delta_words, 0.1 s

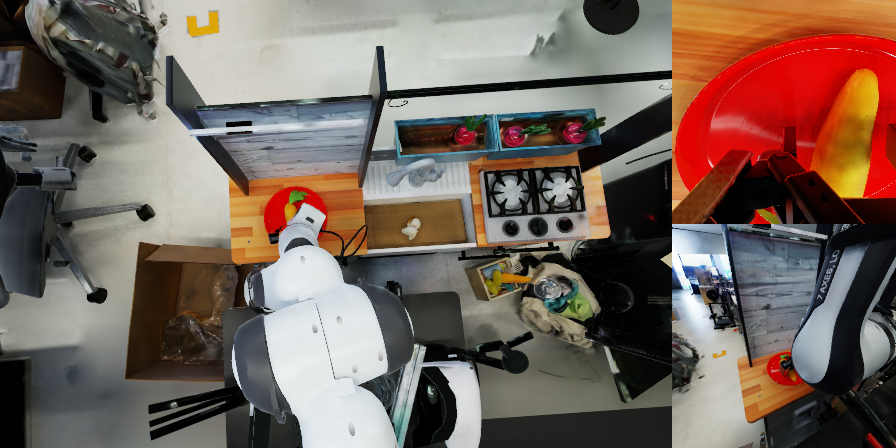R -115 1093 153, -15 94 31, -96 -7 -26, 56. Camera 1118, 0 99 14, 100 0 0

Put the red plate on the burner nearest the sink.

R left 4 up 25 near 1 tipnear 3 tipright 3 close 4
